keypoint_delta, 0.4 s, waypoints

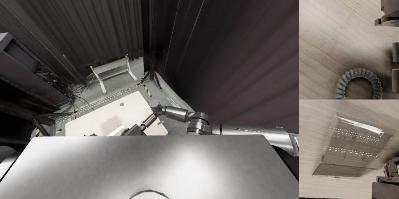R -152 656 123, -41 85 32, 88 28 39, 123, tips -62 -29 152, -102 -168 146, -78 -190 142, -6 -89 63. L -449 769 75, 7 99 -12, -6 13 99, 42, tips -57 84 127, -63 132 123, -40 157 128, -11 105 31. Base. Camera 796, 0 82 57, 100 0 0

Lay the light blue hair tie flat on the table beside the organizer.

R500500500496499498504501502t500500500i500500500m500501500r500500500 L501486500498500506499499495t500499501i499502501m499502500r500500500 B500500500
